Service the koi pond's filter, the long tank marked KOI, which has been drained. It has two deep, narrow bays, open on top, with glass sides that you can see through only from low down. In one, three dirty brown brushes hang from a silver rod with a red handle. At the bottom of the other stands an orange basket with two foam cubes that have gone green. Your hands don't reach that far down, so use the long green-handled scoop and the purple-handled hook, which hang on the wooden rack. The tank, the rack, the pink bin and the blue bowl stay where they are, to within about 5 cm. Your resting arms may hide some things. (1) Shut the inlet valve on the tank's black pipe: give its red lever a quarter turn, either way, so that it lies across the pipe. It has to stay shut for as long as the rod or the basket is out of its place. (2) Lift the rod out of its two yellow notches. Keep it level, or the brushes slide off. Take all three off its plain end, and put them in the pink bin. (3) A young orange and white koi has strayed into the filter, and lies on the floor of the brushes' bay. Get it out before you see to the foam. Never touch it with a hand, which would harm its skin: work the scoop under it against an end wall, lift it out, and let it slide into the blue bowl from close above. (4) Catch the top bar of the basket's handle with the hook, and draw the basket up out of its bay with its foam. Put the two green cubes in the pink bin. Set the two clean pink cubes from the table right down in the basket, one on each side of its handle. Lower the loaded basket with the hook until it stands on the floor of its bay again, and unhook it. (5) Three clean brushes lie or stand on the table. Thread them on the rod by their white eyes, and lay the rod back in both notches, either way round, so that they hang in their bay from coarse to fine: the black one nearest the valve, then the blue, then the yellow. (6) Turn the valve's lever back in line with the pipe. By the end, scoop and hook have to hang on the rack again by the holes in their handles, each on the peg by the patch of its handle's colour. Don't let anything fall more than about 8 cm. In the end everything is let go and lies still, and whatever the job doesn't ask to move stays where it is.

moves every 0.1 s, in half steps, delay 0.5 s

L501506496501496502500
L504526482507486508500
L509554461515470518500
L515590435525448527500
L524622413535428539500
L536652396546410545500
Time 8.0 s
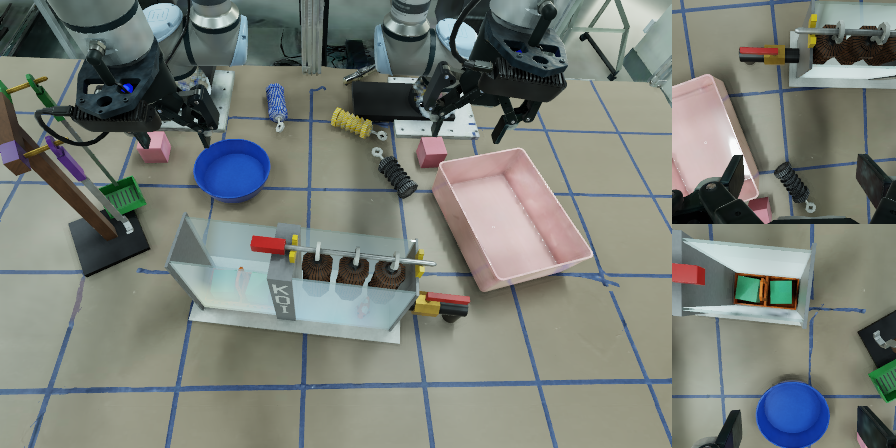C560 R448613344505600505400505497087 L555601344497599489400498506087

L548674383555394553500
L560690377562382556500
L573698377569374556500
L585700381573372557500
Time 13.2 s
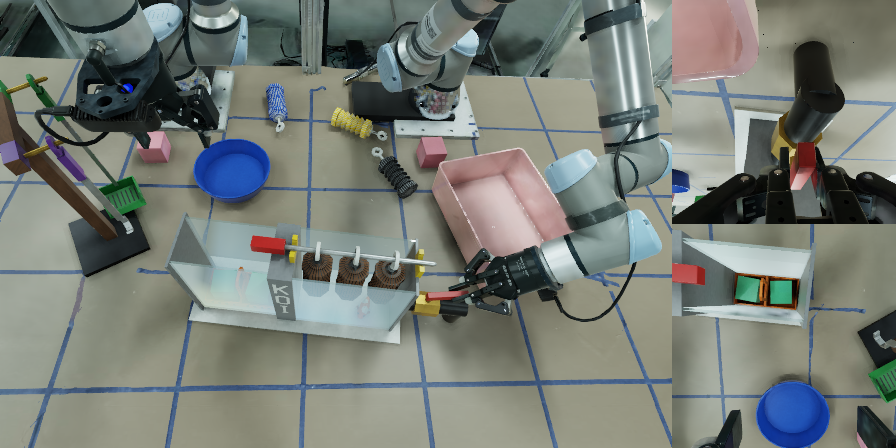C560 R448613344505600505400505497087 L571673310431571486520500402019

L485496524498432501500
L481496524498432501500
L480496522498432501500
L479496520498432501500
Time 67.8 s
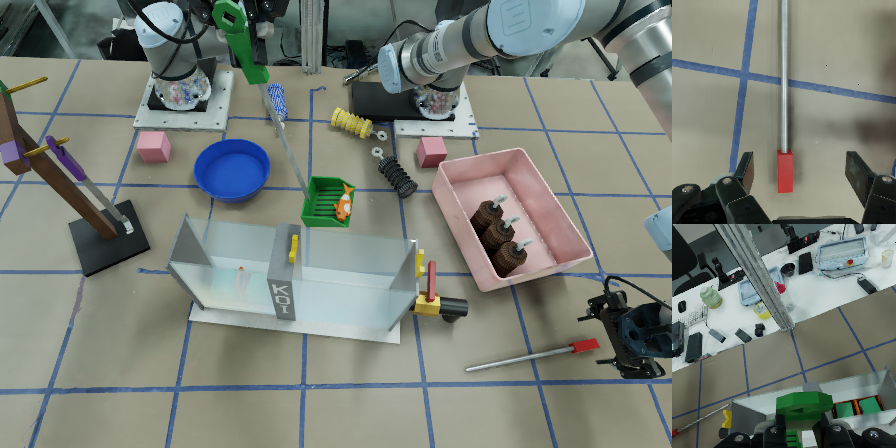C560 R478565337511574433407531518023 L634672288492599509480490597074

R389614660505514509490
R415596625503512508490
R445568583502508506490
R468542547
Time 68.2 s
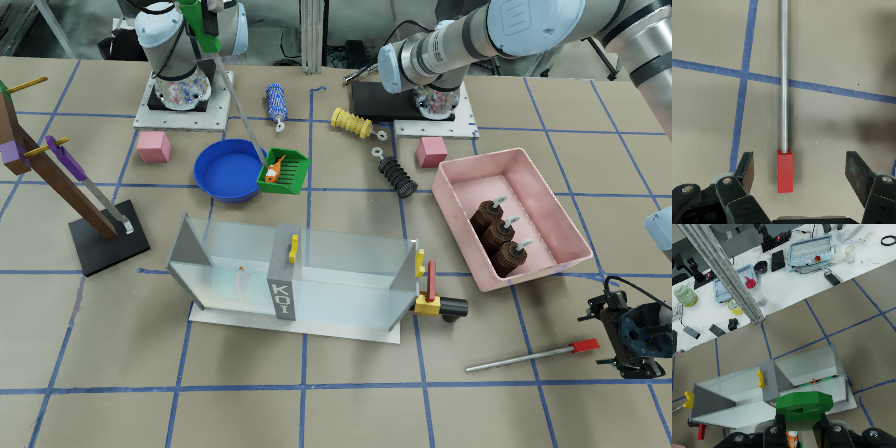C560 R461573358504575434407527524023 L634672288492599509480490597074

R483522525
R491512512
R496506506
R499504503
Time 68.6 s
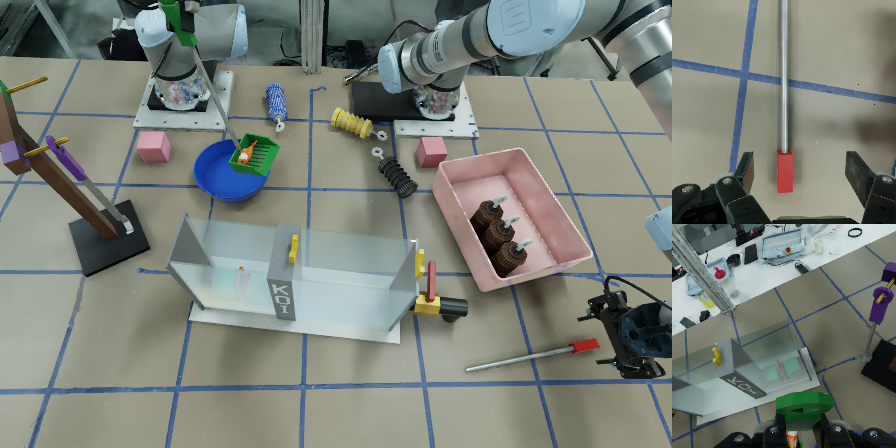C560 R449585376498576435408524530023 L634672288492599509480490597074

hold
hold
hold
R480532533503508503490
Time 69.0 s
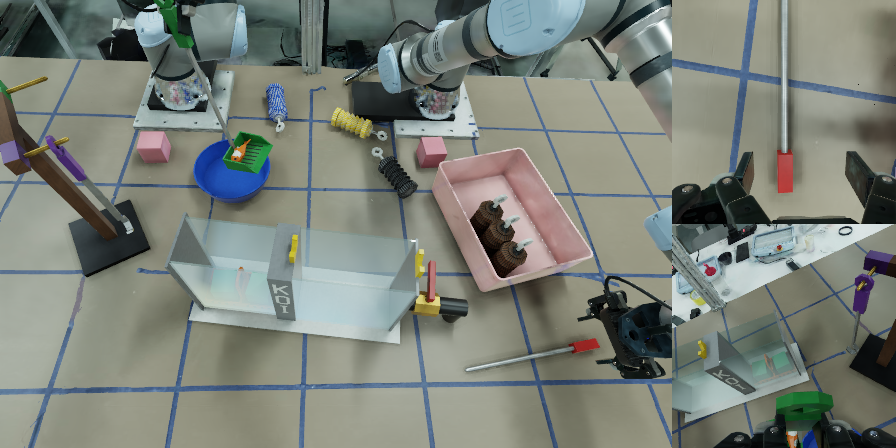C560 R447588379497576435408523531023 L634672288492599509480490597074

R432598600508526512490
R383660662509542520490
R392646646507538521490
R394640637505536520490
R426596592501524515490
R452560557501516510490
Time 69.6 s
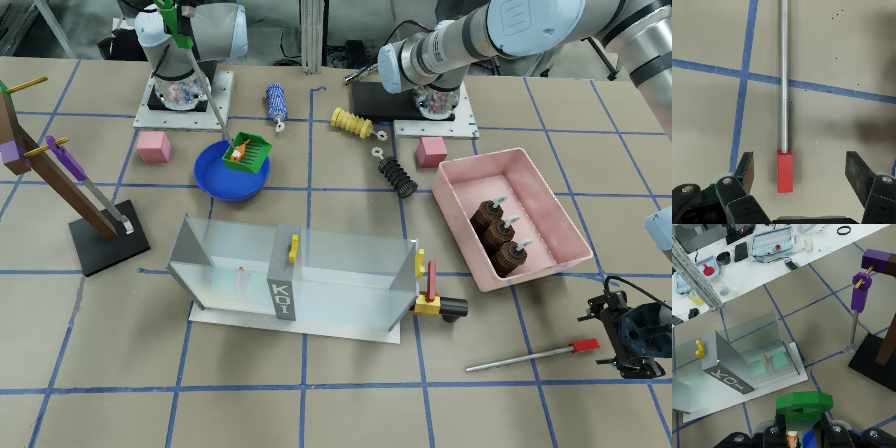C560 R445590382495576435408522533023 L634672288492599509480490597074

R473534531500508506490
R486516515
R494508506
R497504503
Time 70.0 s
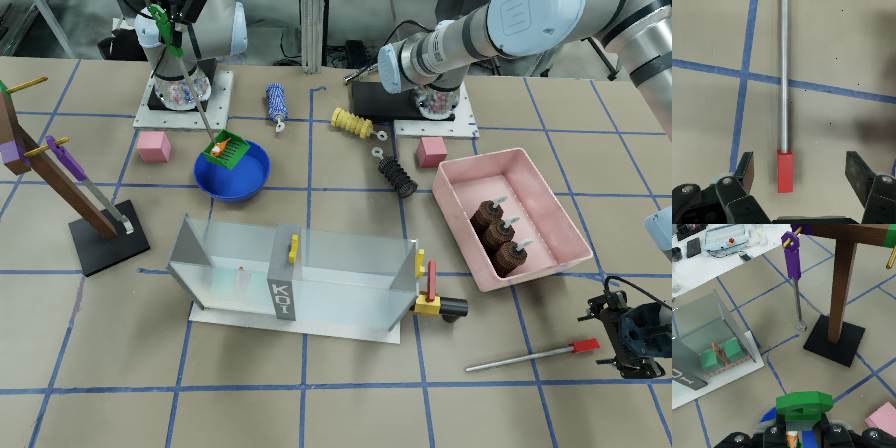C560 R432608399479577440413513548023 L634672288492599509480490597074

hold
hold
hold
hold
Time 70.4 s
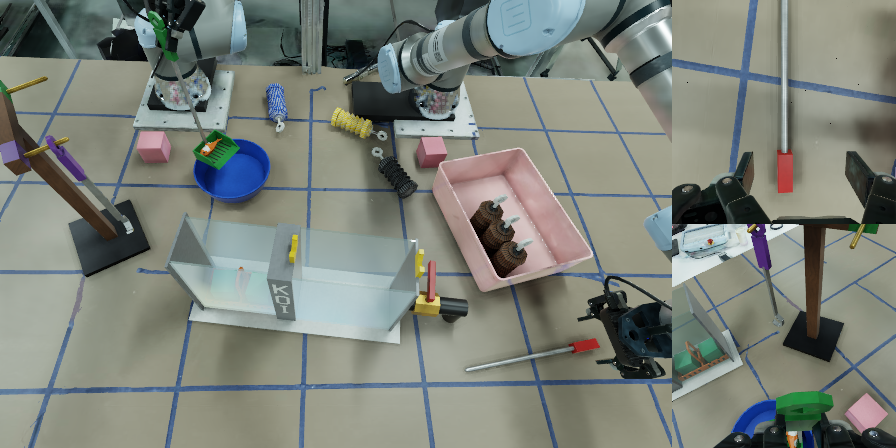C560 R429612403475577441415511551023 L634672288492599509480490597074

R502500499
R506500494506502504490
R516502484513502508490
R527504474522504514490
R539508461529504522490
R555514451533504529490
R570520441536504536490
R587526435537502544490
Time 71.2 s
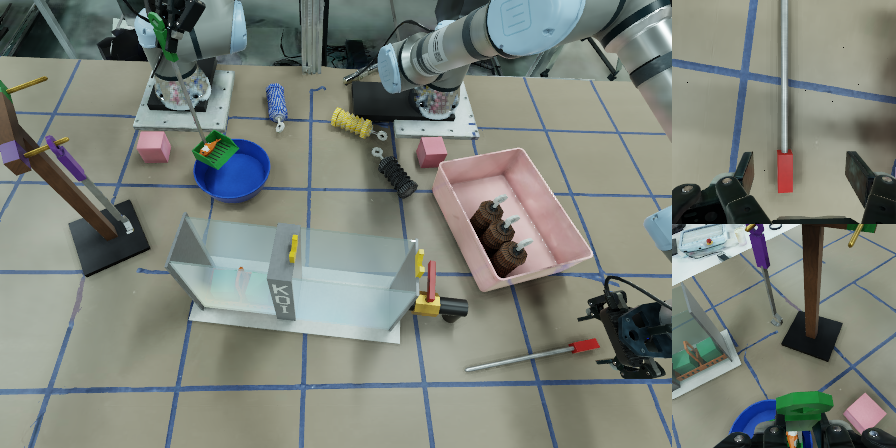C560 R429612403474577442415510551023 L634672288492599509480490597074

R603534430534500549490
R615542430529498553490
R623548433526494555490
R625554441519492553490
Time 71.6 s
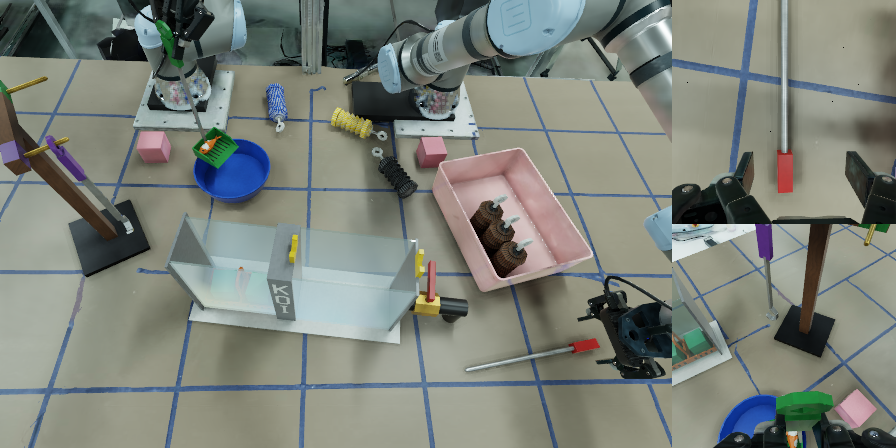C560 R434613398466581452415496553023 L634672288492599509480490597074

R621554451515490548490
R605550461510490541490
R582540473506492530490
R553528483503494520490
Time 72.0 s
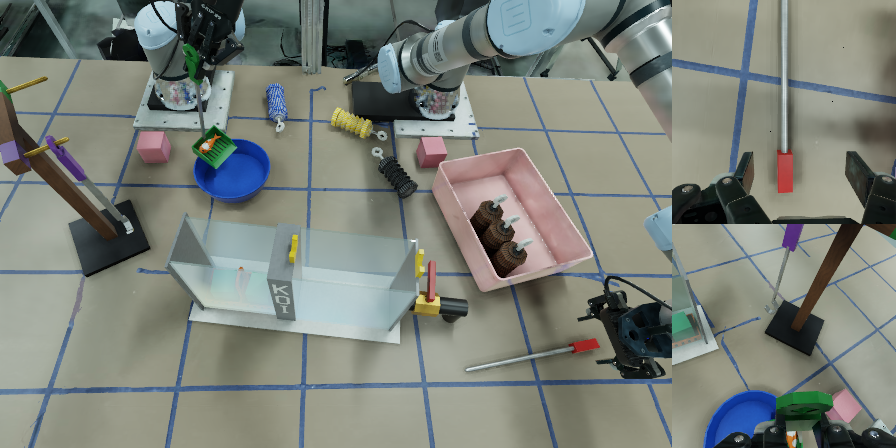C560 R446617390449578464419471551023 L634672288492599509480490597074

R533516491502496512490
R517508494500498506490
R509504497
R506502498
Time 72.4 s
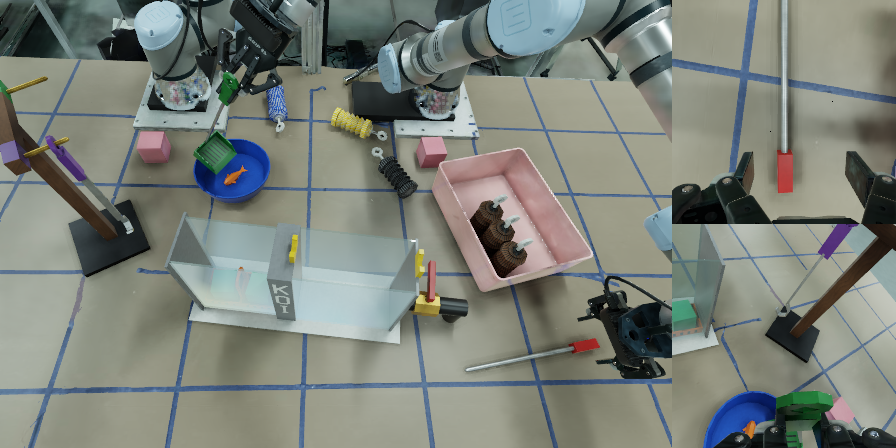C560 R460624384436569466424453546023 L634672288492599509480490597074

hold
hold
hold
hold
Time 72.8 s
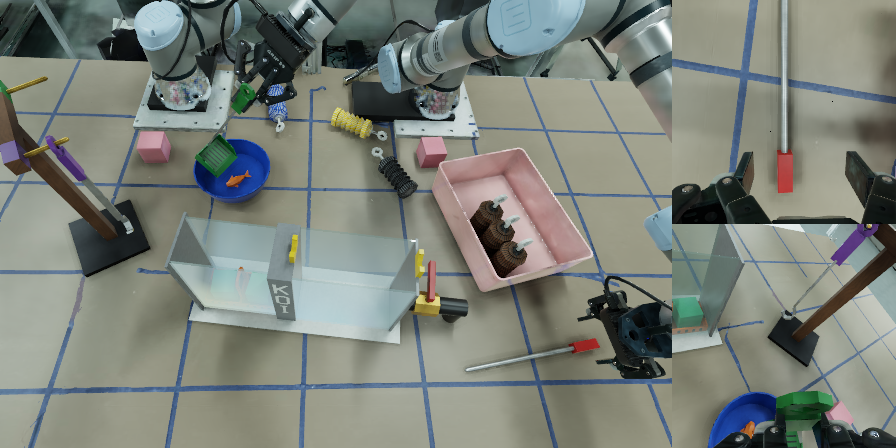C560 R463626383434566465426449544023 L634672288492599509480490597074

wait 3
R492482503
R487464507
R481438511
R473418514
R471402514
R470394517
R475374513
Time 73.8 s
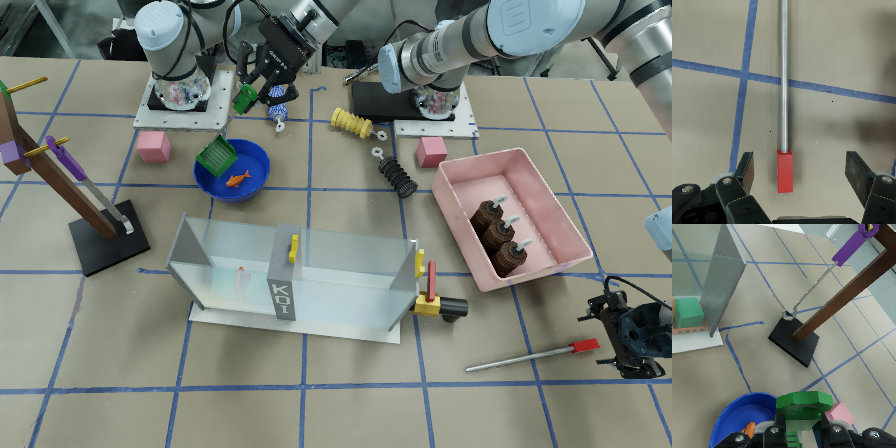C560 R464625383433566465426449544023 L634672288492599509480490597074

R481358511
R486352507
R491350505
R494372502
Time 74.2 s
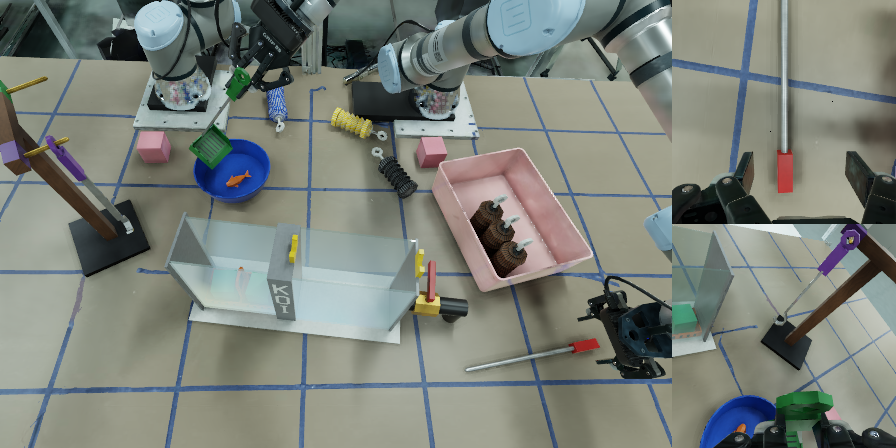C560 R461615385433566465426449544023 L634672288492599509480490597074

R496396501
R496430501
R498458501
R498478501
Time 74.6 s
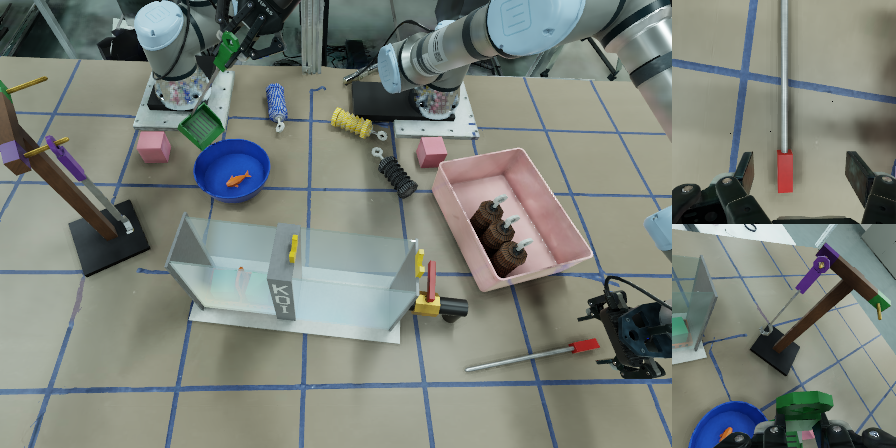C560 R459597386433566465426449544023 L634672288492599509480490597074

R498490501
R498494501
hold
hold
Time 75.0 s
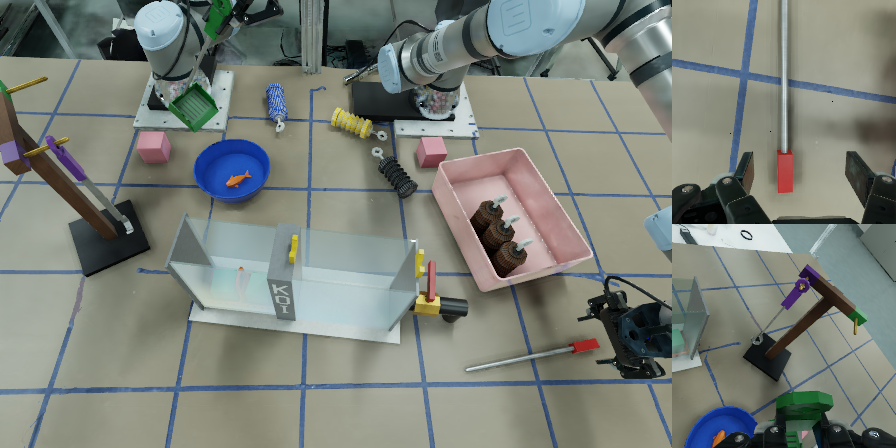C560 R458587386434566465426449544023 L634672288492599509480490597074

hold
hold
R495504498501502497490
R477514489500506494490
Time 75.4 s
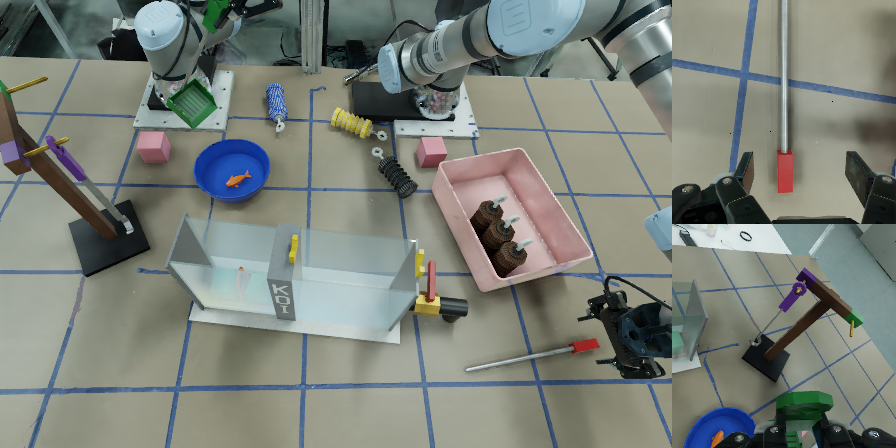C560 R458586386433566465426449544023 L634672288492599509480490597074

R452530477498514488490
R422550466497522480490
R391568456493530473490
R361582449489536468490
R338594449483540464490
R320602453478544461490
R310606461472544463490
R305604471467544465490
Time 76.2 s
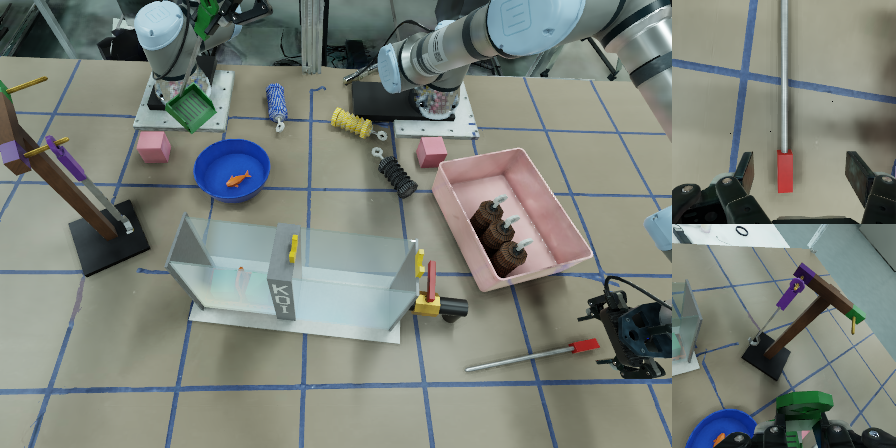C560 R452589383435570469426454549023 L634672288492599509480490597074

R308600485462540471490
R315592498462538475490
R331580509462534482490
R353568516464528489490
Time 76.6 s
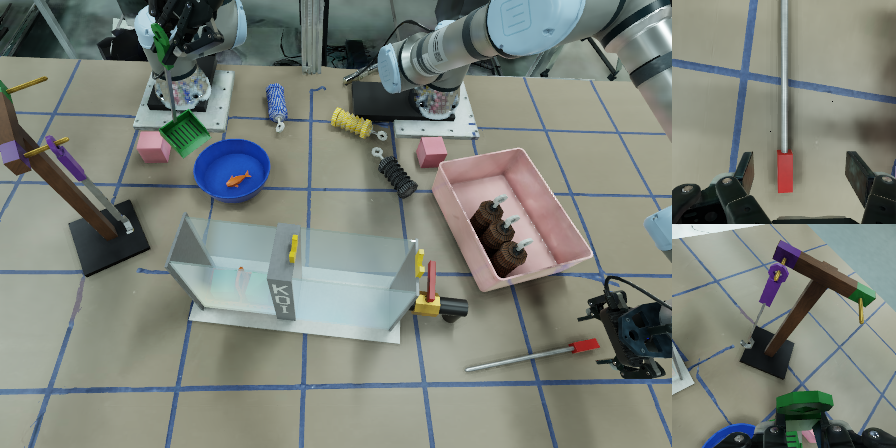C560 R432600377442577474430469564023 L634672288492599509480490597074

R379554517470524494490
R412540516478516497490
R445526511485510499490
R468516507491506499490
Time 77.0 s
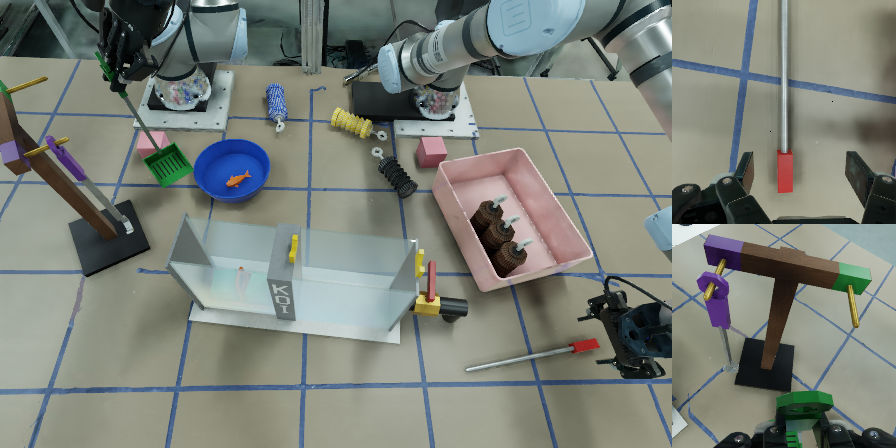C560 R409612375447580472440487579023 L634672288492599509480490597074

R484510503
R492506503
R496504501
hold
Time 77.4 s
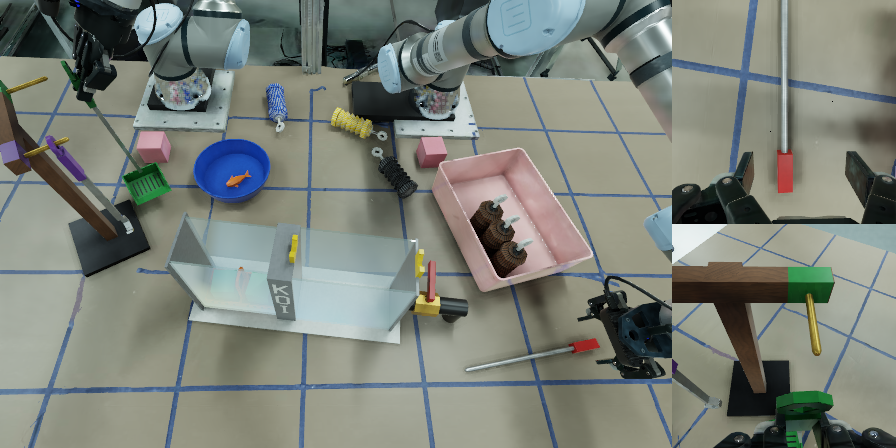C560 R396618377446578468447499585023 L634672288492599509480490597074

hold
hold
hold
R494500496
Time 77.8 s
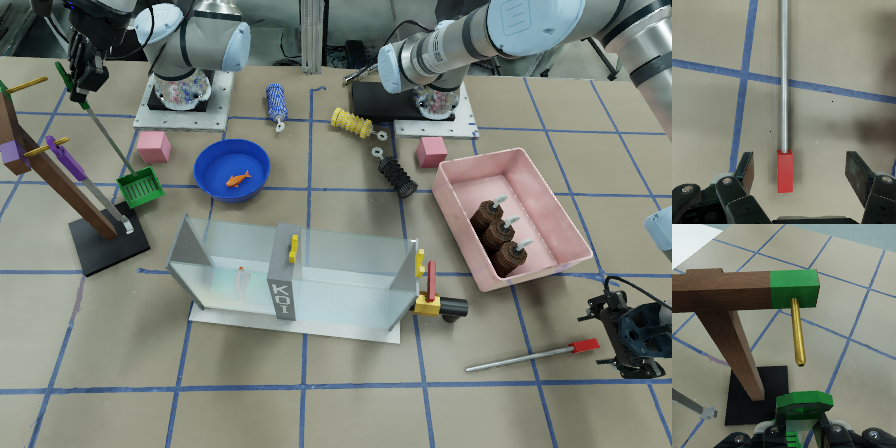C560 R394619377446577467448500586023 L634672288492599509480490597074

R486500490
R481500488
R475500483501498502490
R473502484
R472502482
R472502482
R472502482
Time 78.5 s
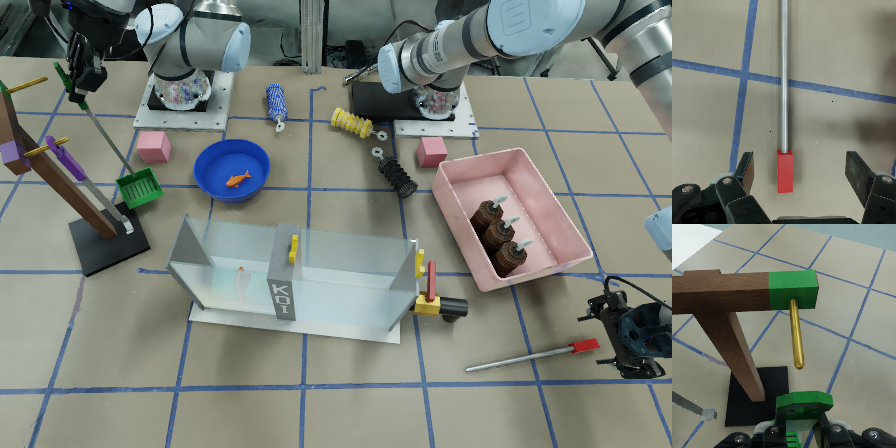C560 R393619377446577467448501586023 L634672288492599509480490597074

R472504482
R471504483
R473504484
R473504484
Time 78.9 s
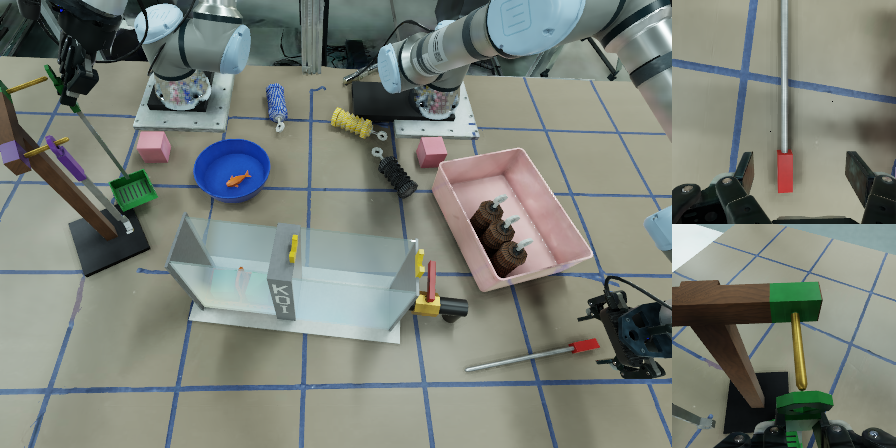C560 R389619375446577466448500585023 L634672288492599509480490597074

R481504488
R487504492
R492504494500500500532
R495502498500500500532
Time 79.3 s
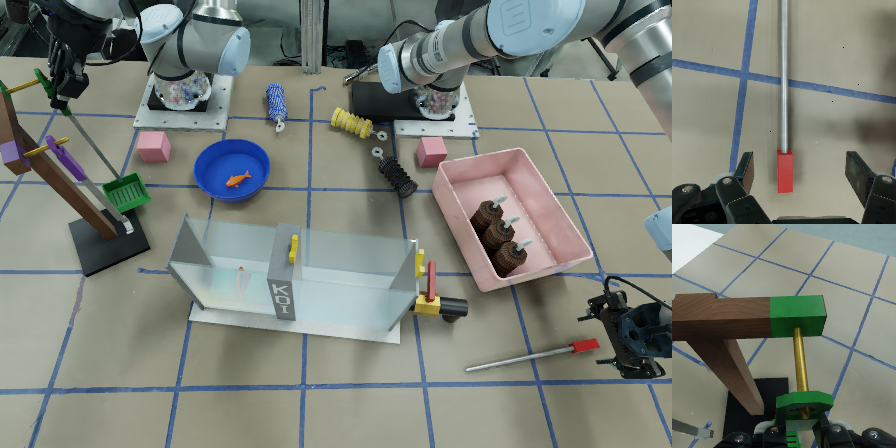C560 R386620373445577466448500585023 L634672288492599509480490597074

R497502499500500500532
R500500500500500500532
R500500500500500500531
R500500500500500500515
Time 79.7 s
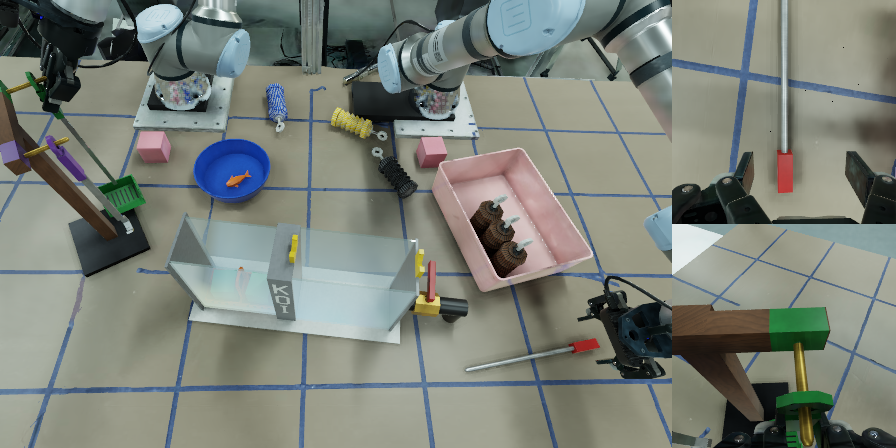C560 R384620371445577466448500585023 L634672288492599509480490597074

hold
hold
hold
hold
